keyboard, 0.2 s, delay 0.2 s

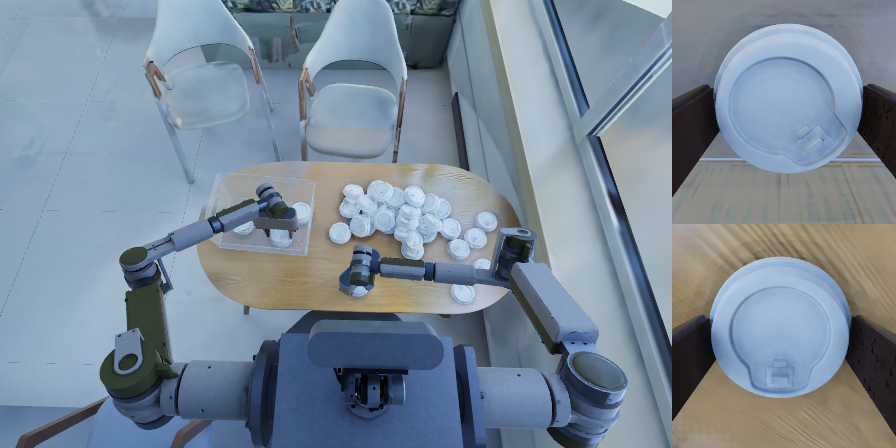R 59 1236 368, 0 100 0, -72 0 -69, 73. L -214 1227 549, 0 100 0, 100 0 -10, 76. Camera 1268, -1 90 43, 100 1 0

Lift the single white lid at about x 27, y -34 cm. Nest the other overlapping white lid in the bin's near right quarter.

R> f2 x40 L> d1 f2 x40
